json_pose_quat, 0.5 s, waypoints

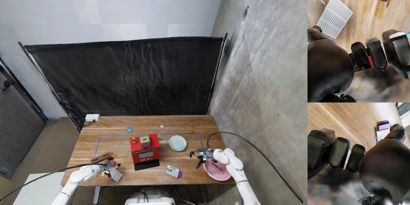R 384 -367 199, -26 30 -92, -96 -18 21, 85, tips -8 -110 247, -8 -211 247, 13 -140 144, 30 -147 140, 45 -146 122. L 385 279 114, 8 14 -99, 83 -56 -1, 85, tips -52 111 240, -53 209 241, -17 145 148, 0 151 137, 18 158 128. Camera -85 -9 1340, 71 -4 -71, -5 -100 1
{"right": {"position": [0.384, -0.367, 0.199], "rotation": [0.030, -0.744, 0.638, 0.199], "gripper": 0.085, "thumb": [-0.008, -0.110, 0.247], "index": [-0.008, -0.211, 0.247], "middle": [0.013, -0.140, 0.144], "ring": [0.030, -0.147, 0.140], "little": [0.045, -0.146, 0.122]}, "left": {"position": [0.385, 0.279, 0.114], "rotation": [0.043, -0.882, -0.464, -0.068], "gripper": 0.085, "thumb": [-0.052, 0.111, 0.240], "index": [-0.053, 0.209, 0.241], "middle": [-0.017, 0.145, 0.148], "ring": [0.000, 0.151, 0.137], "little": [0.018, 0.158, 0.128]}}

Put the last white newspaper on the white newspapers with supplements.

{"right": {"rotation": [0.031, -0.743, 0.638, 0.199], "gripper": 0.087}, "left": {"position": [0.389, 0.290, 0.117], "rotation": [0.038, -0.881, -0.465, -0.081], "gripper": 0.087}}
